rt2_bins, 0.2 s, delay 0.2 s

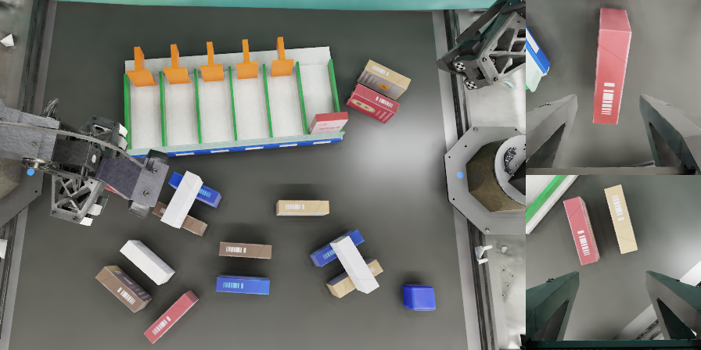R 154 -295 215, 29 33 -90, 75 -67 0, 44. L -27 228 92, -1 3 -100, -96 27 2, 39. Camera -137 -3 677, 21 -3 -98, 1 -100 4

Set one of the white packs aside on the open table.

0 128 128 128 128 128 128 60 124 112 141 130 126 180 74
